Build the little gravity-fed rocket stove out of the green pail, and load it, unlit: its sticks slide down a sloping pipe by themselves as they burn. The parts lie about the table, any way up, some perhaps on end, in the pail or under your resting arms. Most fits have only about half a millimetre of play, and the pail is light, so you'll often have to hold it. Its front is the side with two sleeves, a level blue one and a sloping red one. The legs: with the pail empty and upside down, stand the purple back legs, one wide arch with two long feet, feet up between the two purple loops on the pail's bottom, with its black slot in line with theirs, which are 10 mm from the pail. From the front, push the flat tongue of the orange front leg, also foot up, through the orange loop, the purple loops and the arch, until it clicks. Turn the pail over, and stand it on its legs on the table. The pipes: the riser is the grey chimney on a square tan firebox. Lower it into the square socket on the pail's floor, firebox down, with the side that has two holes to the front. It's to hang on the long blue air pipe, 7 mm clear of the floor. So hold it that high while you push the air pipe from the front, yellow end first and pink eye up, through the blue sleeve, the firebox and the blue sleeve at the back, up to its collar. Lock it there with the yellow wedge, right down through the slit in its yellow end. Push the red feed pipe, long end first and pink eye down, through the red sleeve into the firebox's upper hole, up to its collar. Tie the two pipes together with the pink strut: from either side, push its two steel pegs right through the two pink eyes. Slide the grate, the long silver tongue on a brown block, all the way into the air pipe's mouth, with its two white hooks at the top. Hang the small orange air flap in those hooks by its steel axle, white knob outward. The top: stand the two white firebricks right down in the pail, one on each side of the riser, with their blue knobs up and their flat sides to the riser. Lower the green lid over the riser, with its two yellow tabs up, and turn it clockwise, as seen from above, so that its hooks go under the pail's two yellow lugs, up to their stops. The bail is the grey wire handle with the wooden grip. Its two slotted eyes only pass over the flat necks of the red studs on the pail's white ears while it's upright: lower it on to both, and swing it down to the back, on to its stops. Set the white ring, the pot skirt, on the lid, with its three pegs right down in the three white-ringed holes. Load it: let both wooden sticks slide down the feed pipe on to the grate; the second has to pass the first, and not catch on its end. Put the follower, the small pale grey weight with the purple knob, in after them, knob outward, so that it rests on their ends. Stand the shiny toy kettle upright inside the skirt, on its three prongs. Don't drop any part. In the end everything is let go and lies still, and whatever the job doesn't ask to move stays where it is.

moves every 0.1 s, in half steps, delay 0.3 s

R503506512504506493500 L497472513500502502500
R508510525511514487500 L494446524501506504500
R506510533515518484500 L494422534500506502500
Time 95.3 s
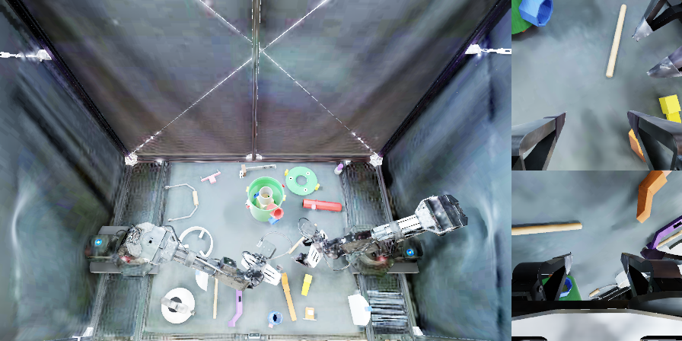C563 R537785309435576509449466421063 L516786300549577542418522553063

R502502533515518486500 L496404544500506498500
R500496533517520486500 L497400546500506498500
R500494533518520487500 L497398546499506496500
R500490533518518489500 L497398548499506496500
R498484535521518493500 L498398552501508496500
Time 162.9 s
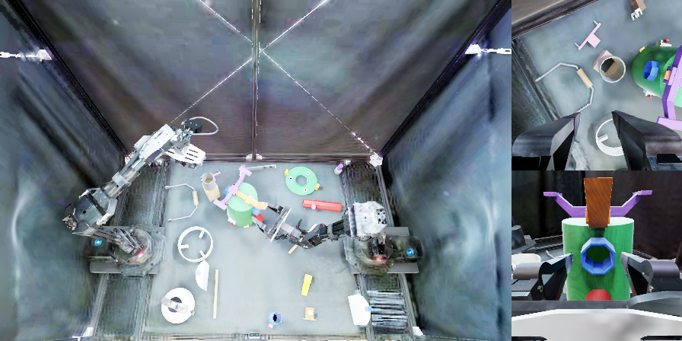C563 R500774348417503555555500583062 L441731374508599508408505538031

R496492507
R496492507
R496492507
R496494507
R497496505
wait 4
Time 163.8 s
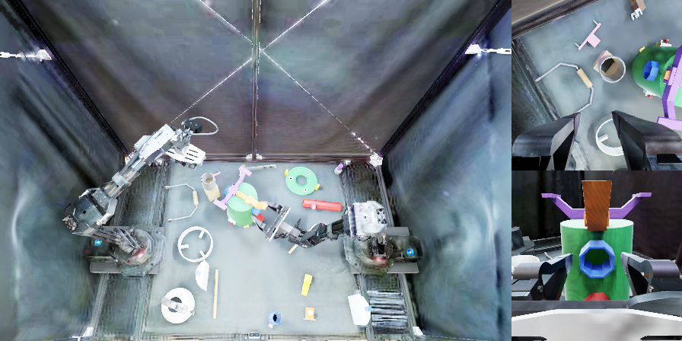C563 R500774349417502556556500583062 L441731374508599508408505538031

hold
R500498500500500500460
R500498500500500500460
R500498500500500500460
R500498500500500502460
R500498500500500502460
R500498500500500500460
hold
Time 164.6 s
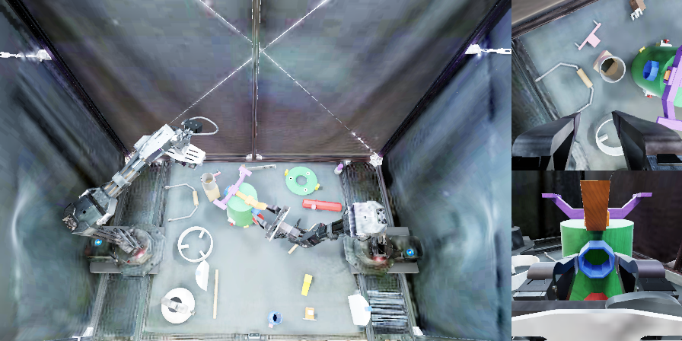C563 R499774349417502556556500583042 L441731374508599508408505538031

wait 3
R500474500
R500452498499500502490
R507428486473504525490
R512412472450508547490
R516424455431510564490
R517442444425510570490
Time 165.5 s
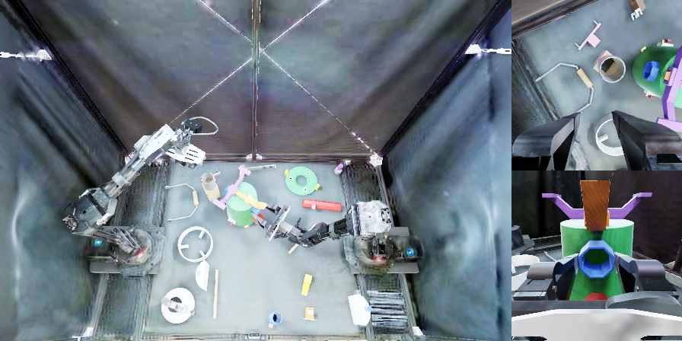C563 R500770349418503557557505582042 L441731374508599508408505538031

R518456446422512575490
R518462448422512577490
R519470450423512581490
R519478450423514581490
R518488448425514582490
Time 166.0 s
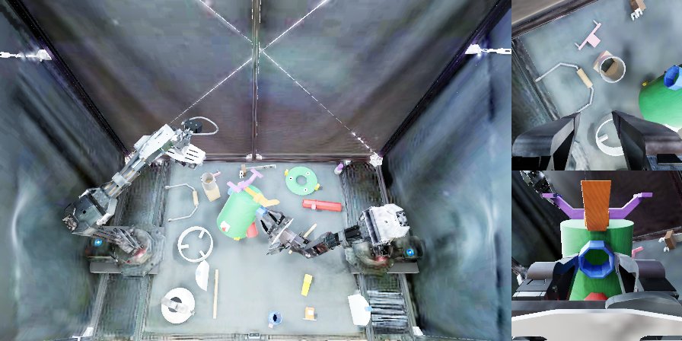C563 R503761340423500563547566558042 L441731374508599508408505538031

R518504446427514580490
R520514446429514581490
R520520446432514583490
R520528446434514584490
R519532444435514586490
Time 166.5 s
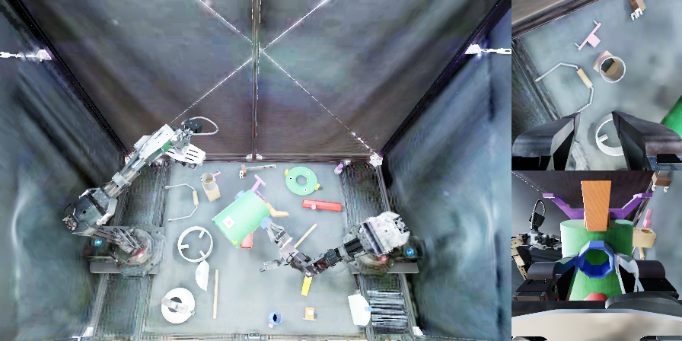C563 R507760328433497574491599496042 L441731374508599508408505538031

R521538443437516588490
R521542443440516589490
R521544443445518588490
R521544443449518585490
R518536454461514567490
